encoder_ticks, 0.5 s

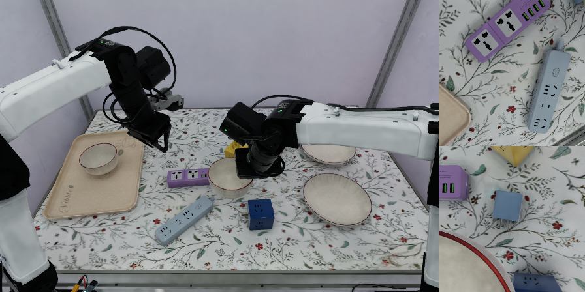R joints 59 110 94 -55 17 49, 274 -50 142, 42 11 -90, 13 -99 -7, 5. L joints -34 104 107 -82 5 -2, 297 179 216, 11 -17 -98, -55 -83 9, 39. Camera -199 12 654, 75 3 -66, 1 -100 -2
2716,3299,3123,1425,2242,2604,5,1657,3231,3265,1112,2101,2024,39

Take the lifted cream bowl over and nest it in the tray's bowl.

2747,3384,3273,1369,2286,2663,0,1595,3268,3335,1094,2094,2001,40
